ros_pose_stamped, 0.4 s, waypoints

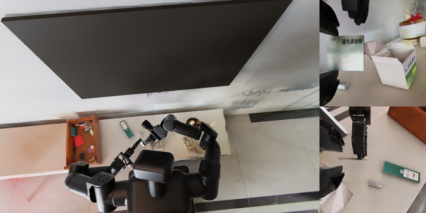R 316 75 191, -2 47 -88, 71 -62 -34, 30. L 336 131 130, 71 -61 -35, -11 38 -92, 69. Camera 50 -22 1456, 40 -3 -92, -10 -100 -1
right_pose: {position: {x: 0.3160, y: 0.0751, z: 0.1914}, orientation: {x: -0.895, y: -0.377, z: -0.085, w: 0.225}}
right_gripper: {position: 0.0295}
left_pose: {position: {x: 0.3359, y: 0.1312, z: 0.1302}, orientation: {x: -0.258, y: 0.779, z: -0.491, w: 0.292}}
left_gripper: {position: 0.0691}

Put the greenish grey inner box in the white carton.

right_pose: {position: {x: 0.3158, y: 0.0927, z: 0.1583}, orientation: {x: -0.896, y: -0.372, z: -0.084, w: 0.228}}
right_gripper: {position: 0.0282}
left_pose: {position: {x: 0.3360, y: 0.1311, z: 0.1300}, orientation: {x: -0.258, y: 0.779, z: -0.491, w: 0.293}}
left_gripper: {position: 0.0591}
